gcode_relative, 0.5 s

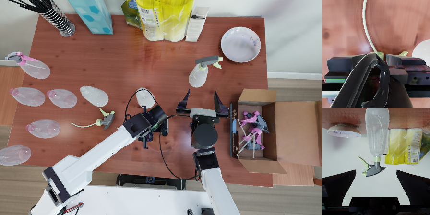R 468 -251 171, 97 -7 -22, 7 100 0, 87. L 350 -36 15, 9 9 -99, 99 6 10, 42. Camera 310 -146 713, 18 7 -98, 6 -100 -6

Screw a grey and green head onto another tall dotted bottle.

T1 G91 G1 X0.0 Y0.0 Z0.1 A0.0 B0.0 C0.0 S87.4
T2 G91 G1 X-0.1 Y0.0 Z-0.3 A0.0 B0.0 C0.5 S0.0
